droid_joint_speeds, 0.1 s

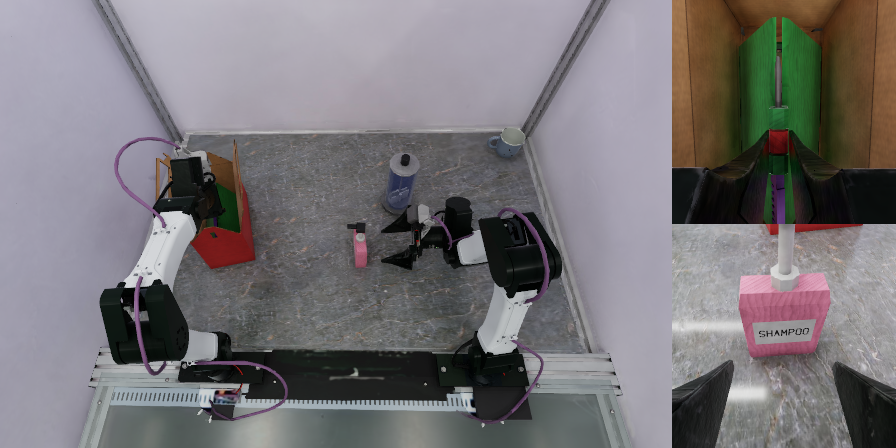R joints 8 110 35 47 -78 -26, 299 -94 69, 3 100 -9, 100 -3 -1, 82. L joints 5 80 60 -26 -6 -6, 368 349 151, 67 16 -72, 24 -97 0, 14. Camera -153 -5 970, 50 4 -87, 2 -100 -4

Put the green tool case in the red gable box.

[0.00, 0.00, 0.00, 0.00, 0.00, 0.00, 0.03, -0.02, -0.04, 0.02, -0.05, -0.06, -0.07, 1.00]
